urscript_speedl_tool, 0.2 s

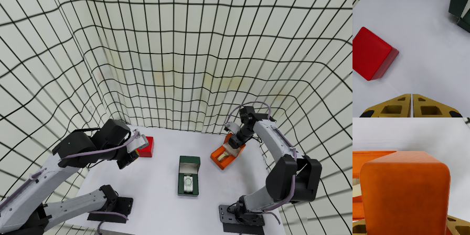R 341 653 404, 0 99 17, 80 -11 59, 40. L -157 536 271, 36 85 37, 55 12 -82, 0. Camera 793, 2 75 66, 100 -2 0

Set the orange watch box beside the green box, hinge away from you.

speedl(in_tool([-0.020, -0.119, -0.019, 0.10, 0.08, -0.62]), a=5) # right
rq_move(161) # right
speedl(in_tool([0.000, 0.000, 0.000, 0.00, 0.00, 0.00]), a=5) # left
rq_move(255) # left
